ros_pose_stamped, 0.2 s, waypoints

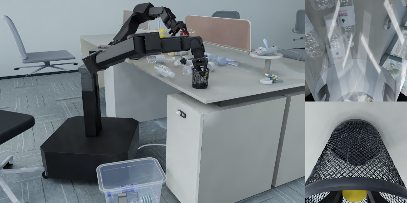R 639 -366 821, 27 -6 -96, 24 97 0, 28. L 530 27 964, 65 -34 -68, 58 -36 73, 62. Camera 528 -1825 1189, -10 93 -34, 99 11 0
right_pose: {position: {x: 0.6392, y: -0.3656, z: 0.8210}, orientation: {x: 0.118, y: 0.983, z: -0.016, w: 0.138}}
right_gripper: {position: 0.0276}
left_pose: {position: {x: 0.5296, y: 0.0266, z: 0.9638}, orientation: {x: 0.797, y: 0.453, z: 0.214, w: 0.337}}
left_gripper: {position: 0.0621}

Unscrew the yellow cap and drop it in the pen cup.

right_pose: {position: {x: 0.6393, y: -0.3649, z: 0.8163}, orientation: {x: 0.118, y: 0.984, z: -0.012, w: 0.134}}
right_gripper: {position: 0.0401}
left_pose: {position: {x: 0.5296, y: 0.0265, z: 0.9637}, orientation: {x: 0.798, y: 0.452, z: 0.213, w: 0.337}}
left_gripper: {position: 0.0516}
